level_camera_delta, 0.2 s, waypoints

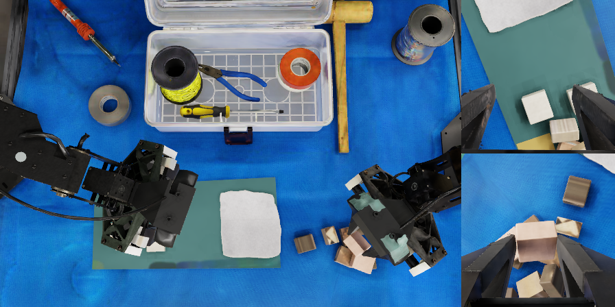R 194 678 5, -40 83 -39, -52 15 84, 30. L -96 671 54, 42 90 -13, -32 1 -95, 55. Camera 785, -1 98 20, 100 1 0

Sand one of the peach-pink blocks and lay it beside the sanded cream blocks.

R471485505494520512470 L504498499501509486501
